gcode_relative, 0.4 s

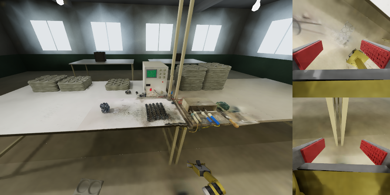R 575 -430 -282, 76 -1 -65, -2 -100 0, 83. L 392 830 260, 0 0 -100, 54 -84 0, 83. Base. Head 0 28. Camera 52 1 662, 88 0 -47, 0 -100 1

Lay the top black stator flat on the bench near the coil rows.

M100 (base) 19.5 -4.6 -1.8
